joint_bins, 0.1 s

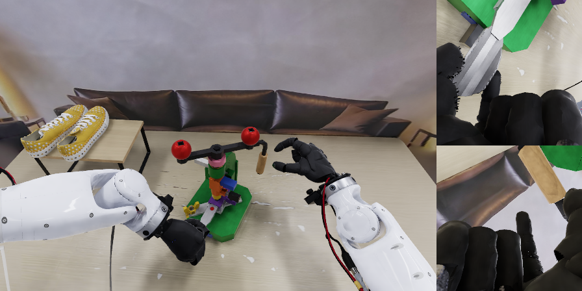R joints -87 -62 80 -86 -22 -21 -3, 528 -173 215, 24 96 -17, -97 24 0, 42, tips -51 -118 198, -29 -167 200, -42 -128 96, -29 -131 86, -8 -124 83. L joints 24 -44 11 -96 125 -21 45, 365 55 80, 41 -3 -91, -41 -90 -16, 34, tips -19 129 202, -12 169 187, -28 134 93, -16 135 89, 2 128 78. Camera 83 -17 686, 72 1 -69, 1 -100 -1

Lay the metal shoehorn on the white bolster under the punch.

128 128 128 128 128 128 128 119 128 128 128 128 128 128 128 128 128 128 128 128 128 128 128 128 127 128 129 128 128 128 0 128 128 128 128 128 128 128 128 128 128 128 128 128 128 128
